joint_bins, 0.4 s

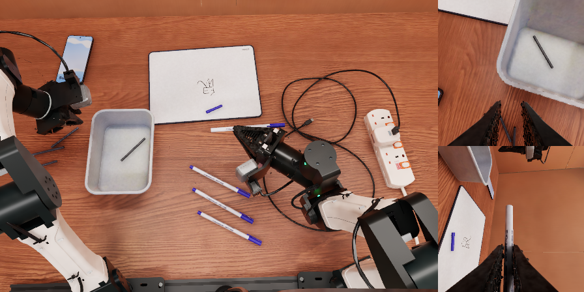R joints 23 91 20 66 -32 -89, 316 -26 170, 59 80 -6, 8 2 100, 8. L joints 24 119 101 -75 26 101, 384 340 124, 14 -42 -89, -97 -26 -3, 19. Camera 7 24 905, 35 -1 -93, -3 -100 0

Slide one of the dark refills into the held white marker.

128 128 128 128 128 128 0 156 138 111 151 144 123 51
